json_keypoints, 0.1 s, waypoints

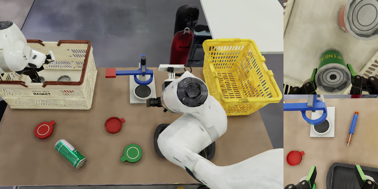R 415 -112 190, 47 4 -88, 9 -100 0, 88. L 604 462 56, 0 0 -100, -82 -57 0, 70. Camera -10 -4 864, 57 -2 -82, -2 -100 2
{"right": {"points": [359.1, -116.6, 295.4, 410.7, -58.1, 189.5, 419.9, -165.3, 189.5]}, "left": {"points": [604.6, 461.7, 176.1, 567.2, 436.2, 56.2, 641.1, 487.2, 56.0]}}

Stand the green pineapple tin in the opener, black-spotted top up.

{"right": {"points": [358.7, -117.5, 295.5, 410.5, -58.7, 189.9, 420.4, -165.8, 189.9]}, "left": {"points": [604.9, 461.6, 183.3, 583.9, 447.8, 63.4, 624.4, 475.8, 63.3]}}
